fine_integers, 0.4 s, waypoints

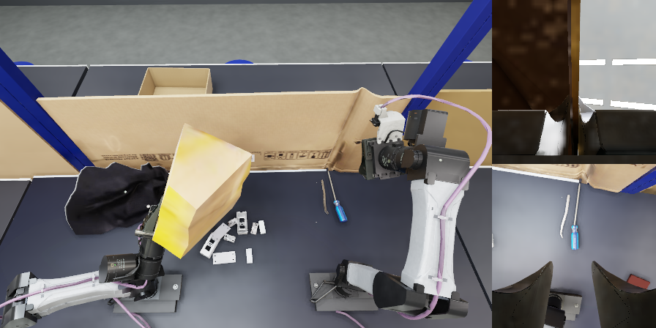R 253 -340 324, 61 7 -79, 15 -99 3, 46. L 133 181 389, 78 -26 56, 7 94 34, 5. Camera -104 -3 922, 53 0 -85, -1 -100 0
25320,-33965,32382,-29347,-2382,-10200,4639,13323,18054,38925,3578,9084,920,482

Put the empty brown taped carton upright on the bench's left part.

25344,-33970,32530,-29336,-2388,-10267,4756,14825,13710,33964,7237,9154,2789,0
